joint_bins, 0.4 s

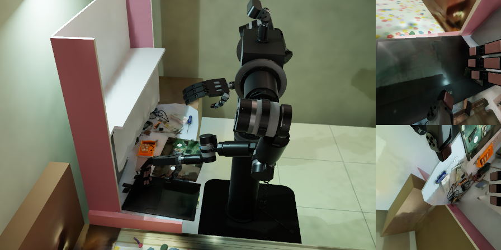R joints 68 -47 -121 -106 -136 31 130, 274 -423 177, 31 67 -67, 94 -34 9, 117, tips -36 86 166, 67 209 226, 63 236 201, 63 256 169. L joints 85 115 93 65 133 -6 101, 441 177 43, 24 -53 -81, -79 -59 16, 88, tips -29 -95 161, 8 -185 190, -4 -212 168, -4 -230 138. Camera 117 1550 1361, 12 -82 -56, -99 -14 0

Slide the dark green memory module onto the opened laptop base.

128 128 128 128 128 128 128 255 128 128 128 128 128 128 128 128 128 128 128 128 129 98 142 151 122 178 113 184 128 128 128 129 129 127 128 128 128 128 128 128
